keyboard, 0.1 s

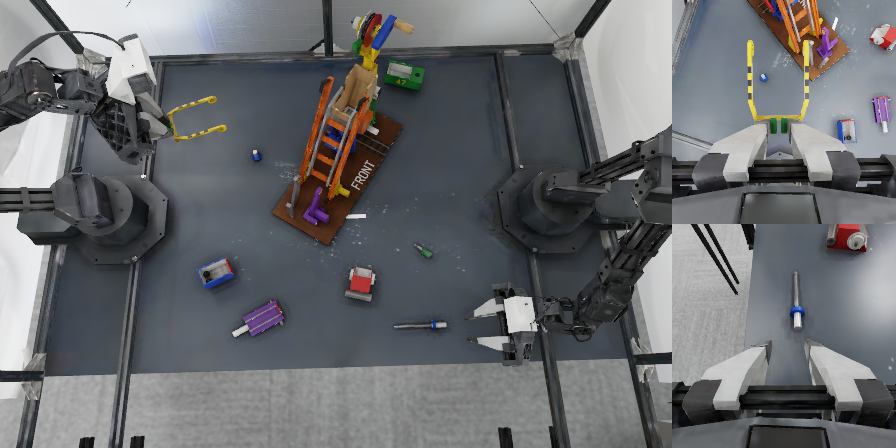R 257 918 73, -80 60 -5, -3 4 100, 35. L -298 670 380, 47 86 18, 35 0 -94, 18. Camera 968, -1 95 30, 100 1 0

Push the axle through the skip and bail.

R> a3 f2 w1 L> x18
